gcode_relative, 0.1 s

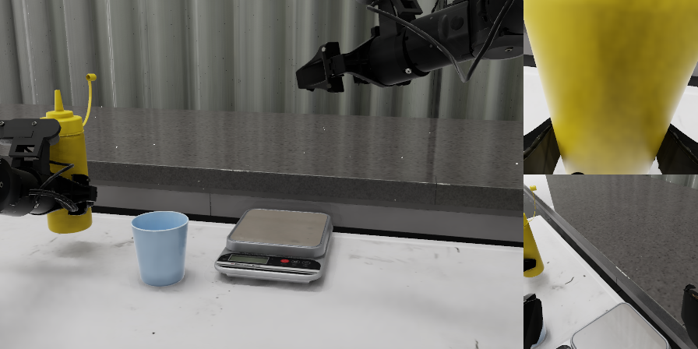R 446 -36 268, 53 80 -29, 83 -56 -1, 98. L 419 347 84, 91 13 -39, 14 -99 2, 62. Camera -270 -129 336, 93 24 -27, 25 -97 0

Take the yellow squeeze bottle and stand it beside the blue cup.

T1 G91 G1 X0.0 Y0.0 Z0.0 A0.0 B0.0 C0.0 S99.6
T2 G91 G1 X-0.1 Y0.2 Z-4.1 A0.0 B0.0 C0.0 S51.8
